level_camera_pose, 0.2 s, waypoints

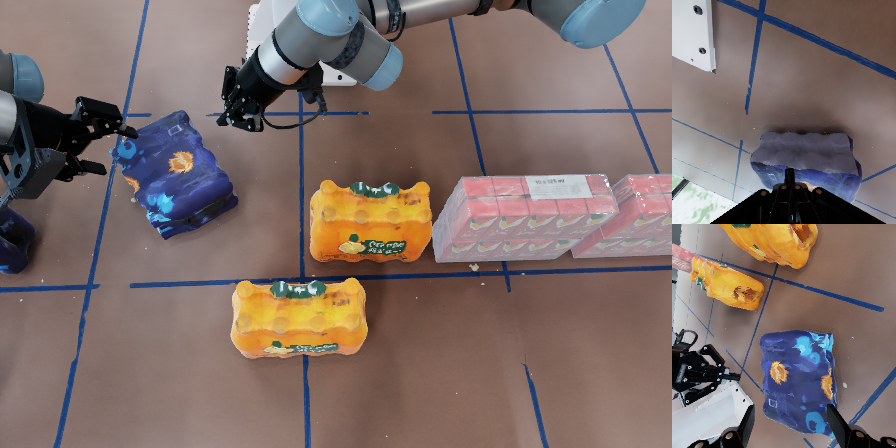R -324 606 404, 49 82 30, -71 58 -41, 87. L -174 646 508, -61 79 -2, 37 26 -89, 0. Camera 791, 4 90 42, 100 -5 0
R419651351549582530429558459087 L457662377439579498537526411000

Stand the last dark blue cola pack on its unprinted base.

R419653352550581532432559456087 L456664377439579498537526411000
